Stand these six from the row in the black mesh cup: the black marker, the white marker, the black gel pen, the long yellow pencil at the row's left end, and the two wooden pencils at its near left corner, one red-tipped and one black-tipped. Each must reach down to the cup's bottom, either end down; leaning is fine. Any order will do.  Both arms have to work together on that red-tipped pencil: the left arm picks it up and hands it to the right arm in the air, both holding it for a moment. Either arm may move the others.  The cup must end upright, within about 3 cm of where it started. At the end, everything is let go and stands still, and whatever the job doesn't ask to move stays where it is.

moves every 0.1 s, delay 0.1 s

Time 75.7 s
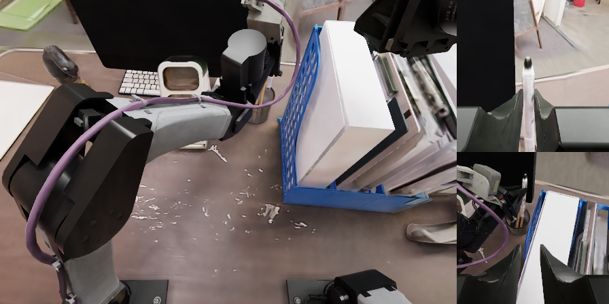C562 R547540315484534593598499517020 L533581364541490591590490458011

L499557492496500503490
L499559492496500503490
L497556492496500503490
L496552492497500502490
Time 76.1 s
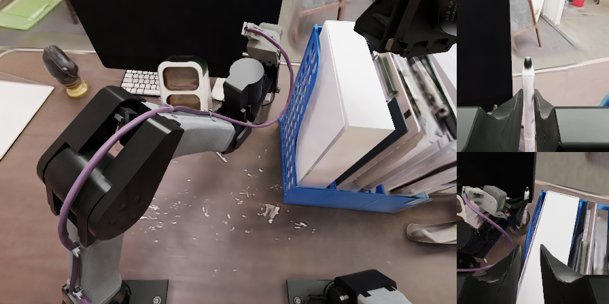C562 R547540315484534593598499517020 L534593363542489590590490457011

L495548492497499502490
L495542492497499502490
L496538492497500503490
L496525494498500502490
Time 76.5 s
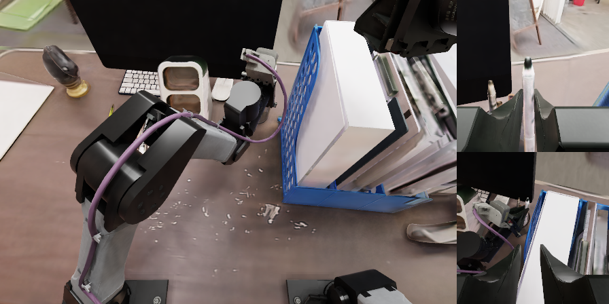C562 R547540315484534593598499517020 L534604362541489590590490458011

L496515496
L496511496
L496510496
L496510496
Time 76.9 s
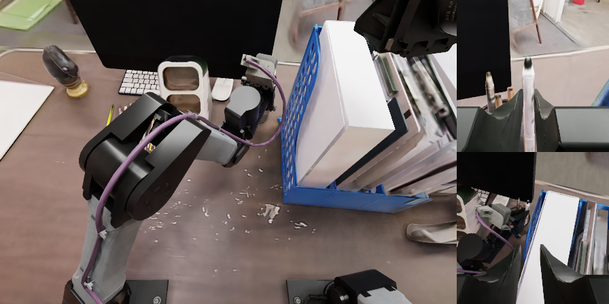C562 R547540315484534593598499517020 L535606362541489590590490457011

L496509496
L496509496
L496509496
L497507497
L498503498
hold
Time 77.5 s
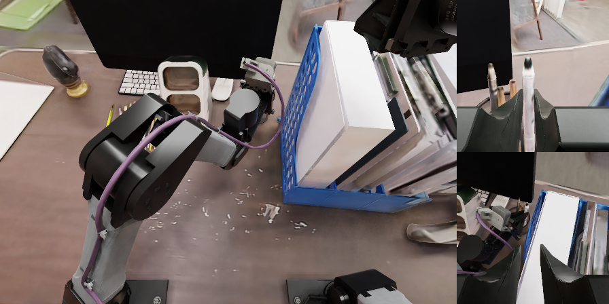C562 R547540315484534593598499517020 L534609361542491591590491458011

hold
hold
hold
L500500500500500500514
L500500500500500500514
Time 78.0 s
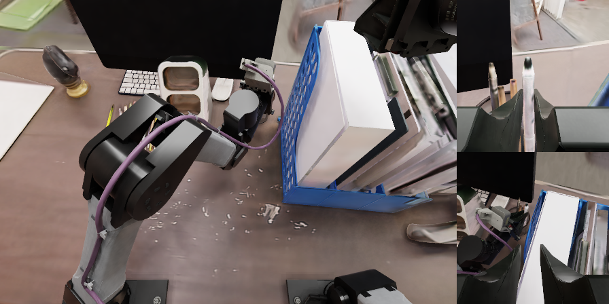C562 R547540315484534593598499517020 L534609361541491591590491458012

L497493502500499500512
L495485504
L495477499
L495464493
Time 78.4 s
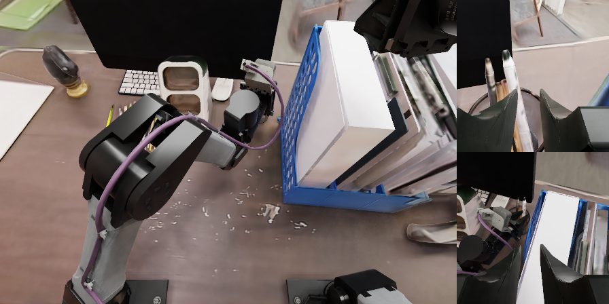C562 R547540315484534593598499517020 L533611360542494591590491458024

L487456490502500497500
L482454488501499498500
L477459487497500499500
L474464486493500500500
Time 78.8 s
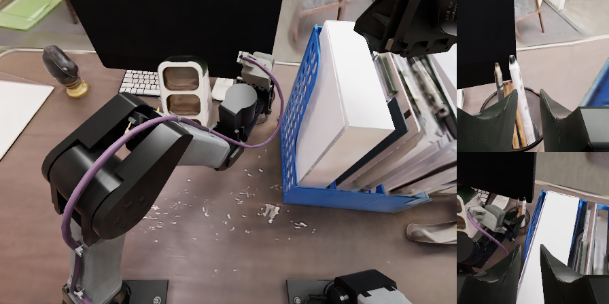C562 R547540315484534593598499517020 L530604356542498591591492458024

L468466485490500500500
L465466484488501500500
L458469478484501500500
L453472473481501500500
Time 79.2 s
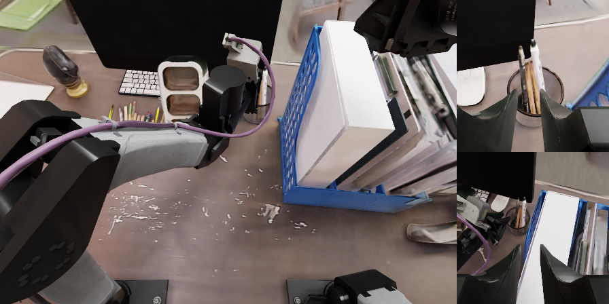C562 R547540315484534593598499517020 L519601350539518590592493462024

L442477467475499500500
L435482464470497501500
L429483472466494500500
L431475486467492498500
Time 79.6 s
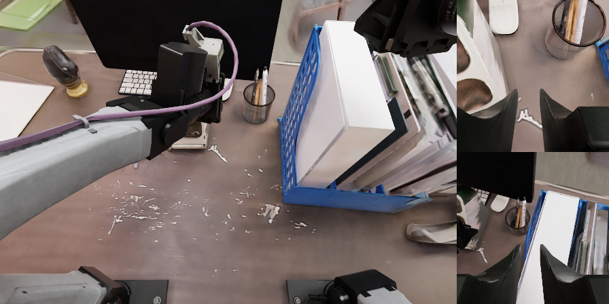C562 R547540315484534593598499517020 L494605335529559575595490471024

L434473500470490495500
L437482508471490494500
L440502513471490494500
L440513515471491494500
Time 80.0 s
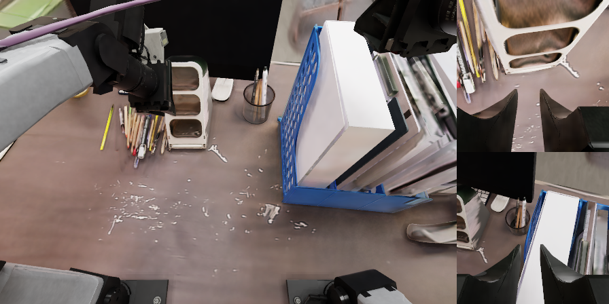C562 R547540315484534593598499517020 L468602329517588545598483494024

L449516522477494497500
L456517528482497499500
L471521533487502504500
L480525535490507508500
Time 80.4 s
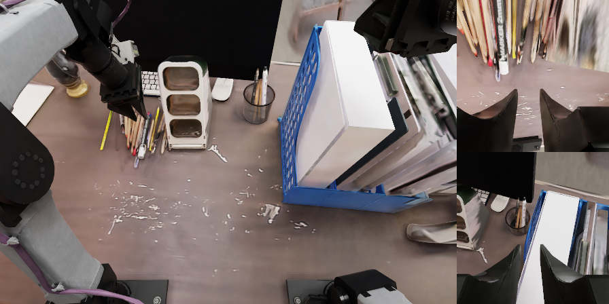C562 R547540315484534593598499517020 L448612334515598511598484511024

L486531533493510512500
L489536531495512515500
L494531522497510513500
L496525515499507509500
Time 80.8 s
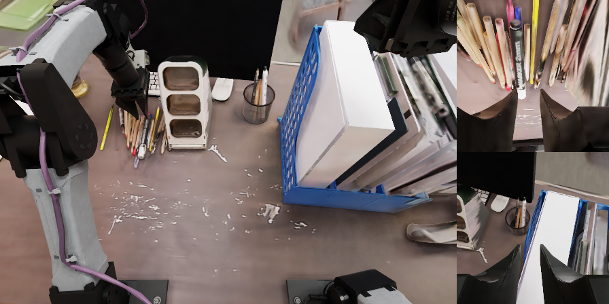C562 R547540315484534593598499517020 L446626343505600500600495501024

L495510509501504506500
L495500509503502504500
L497497508503501502500
L498497508503500502500
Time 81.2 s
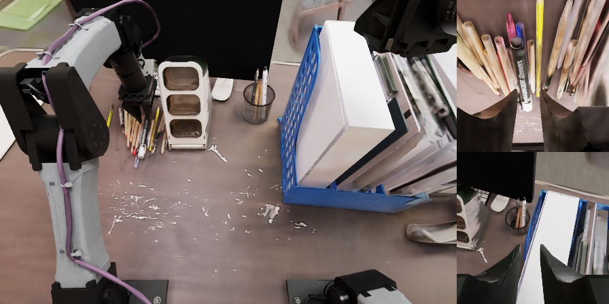C562 R547540315484534593598499517020 L445629343501600498600499498024

L499497508503500501500
L499497507503500501500
L499497506
L500498504
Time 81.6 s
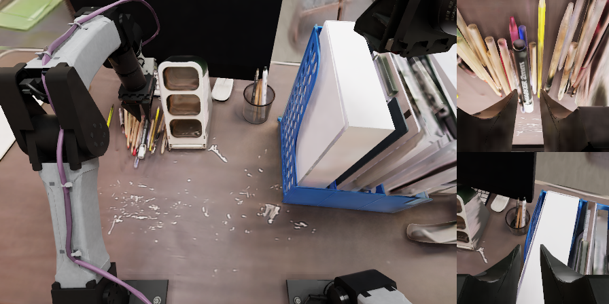C562 R547540315484534593598499517020 L445629344501600499600499498024

L500499503
hold
L500502499
L501502499
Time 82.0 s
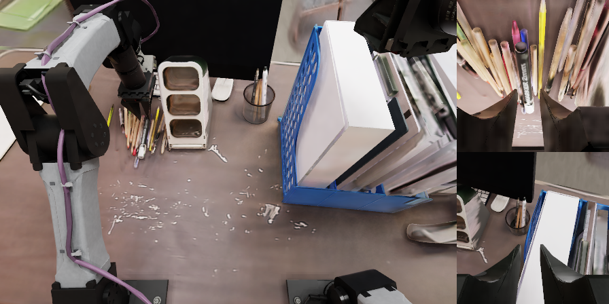C562 R547540315484534593598499517020 L445628345500600501600500498024

hold
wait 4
L495504495500499500500
L490507492500497500500
L491510489498497500500
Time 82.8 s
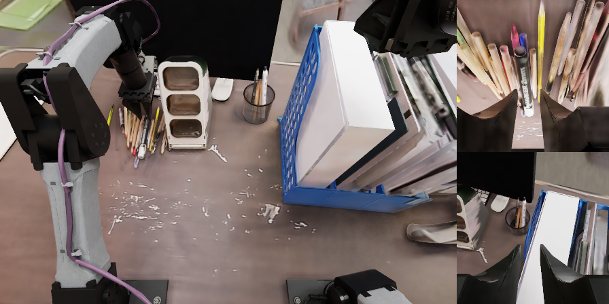C562 R547540315484534593598499517020 L445630346500600501600500498024

L493505492
L493501497
L493502496
L493502495
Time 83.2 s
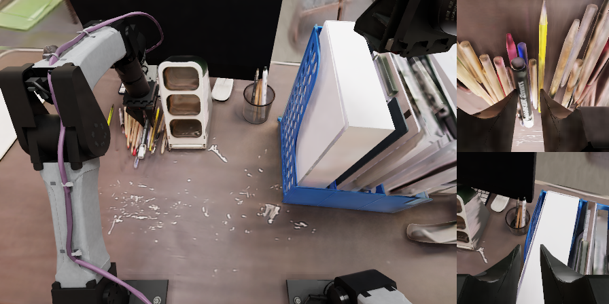C562 R547540315484534593598499517020 L445636344500600499600500498024

L493502495
L493501496
L493502495
L493502495
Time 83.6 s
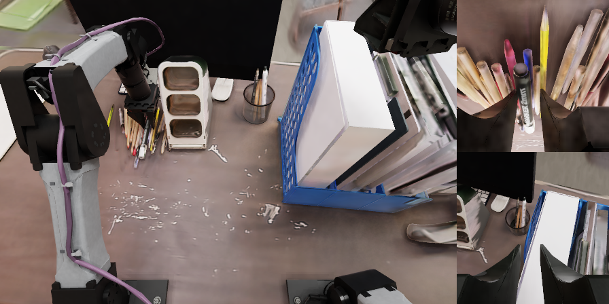C562 R547540315484534593598499517020 L445638344500600500600500498024

L493502495
L493502495
L493502495
L493502495
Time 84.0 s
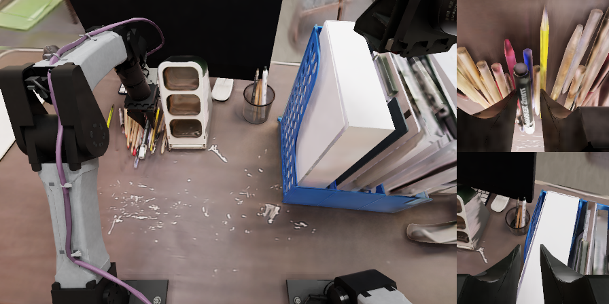C562 R547540315484534593598499517020 L445638344500600501600500498024

L494502495
L494502495
L495502495
L495501496
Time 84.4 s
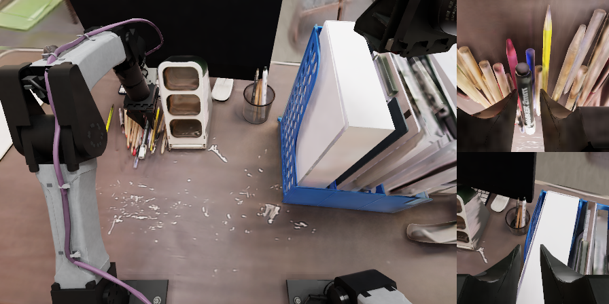C562 R547540315484534593598499517020 L444638344500600501600500499024

L497500496
L498500497
L498500497
L498500497
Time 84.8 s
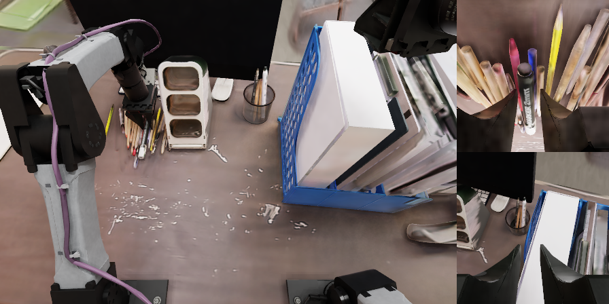C562 R547540315484534593598499517020 L444638344501600501600499500024

L498500497
L499500497
L499500498
L499500498
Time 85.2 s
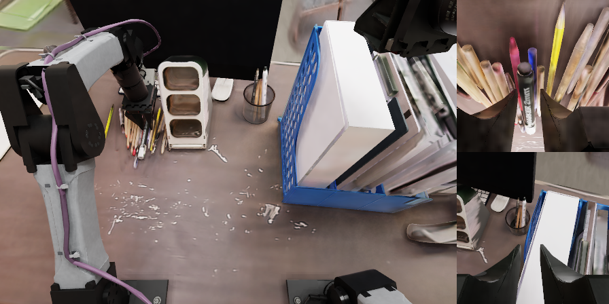C562 R547540315484534593598499517020 L444638344501600501600499500024

hold
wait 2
L499500499500500500475
L499500499500501500475
L499501500500501500488
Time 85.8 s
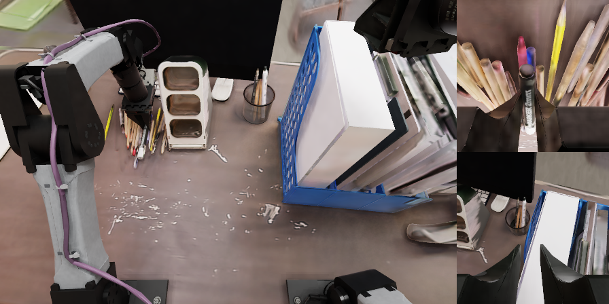C562 R547540315484534593598499517020 L443638343501600500600499500013

L500501501500501500487
L501501501500501500487
L501497501
L500493501
L501483502
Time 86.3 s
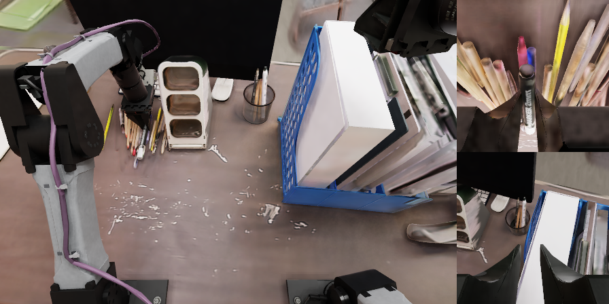C562 R547540315484534593598499517020 L443638343500600500600500500013

L501474504
L502466511505501500490
L503461516508501500490
L503466515507500499490
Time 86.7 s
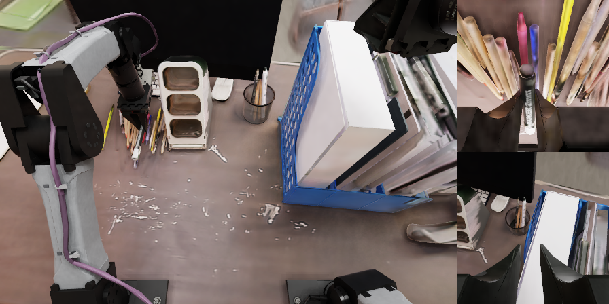C562 R547540315484534593598499517020 L442632340499600495600501500013

L504470515507500499490
L504478515507500499490
L504486513506500499490
L504490511505500499490
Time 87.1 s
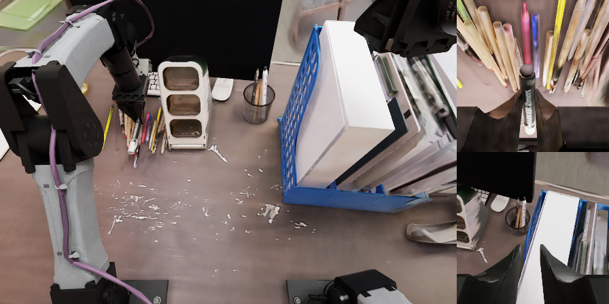C562 R547540315484534593598499517020 L442627341499600496600501500013

L504491510505500499490
L504491511505500499490
L504492509504500499490
L504495506503500499490
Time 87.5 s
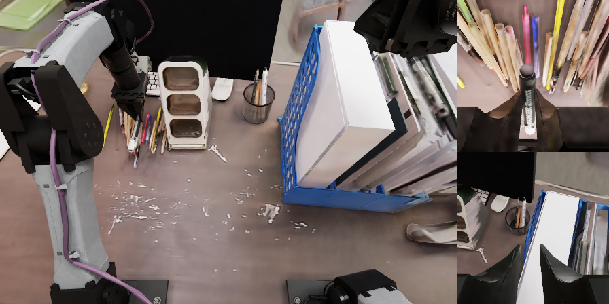C562 R547540315484534593598499517020 L442625343499600500600501500013

L504499502
L503501500
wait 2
L502494496501498497490
L504487492503496494490
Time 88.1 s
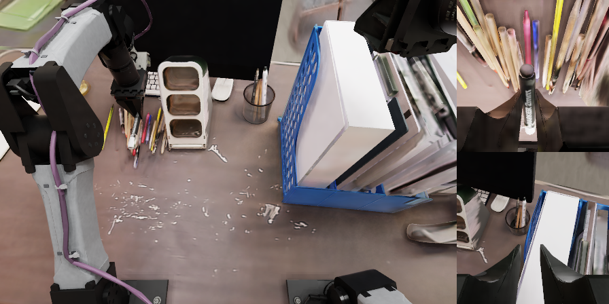C562 R547540315484534593598499517020 L442624344499600501600501500013

L510472482506495490490
L515455476510493487490
L525434474517495486490
L535425473522497486490
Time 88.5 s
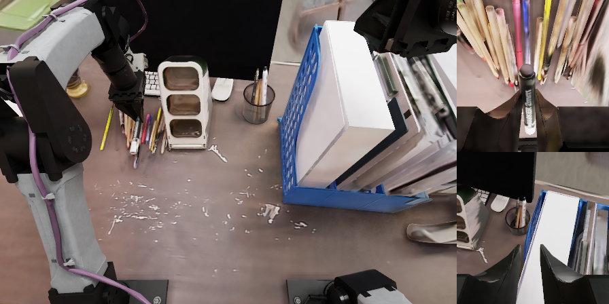C562 R547540315484534593598499517020 L445620338506600504600493505013

L541433475523501488490
L545445477523505490490
L548461483521508492490
L547471487519510494490
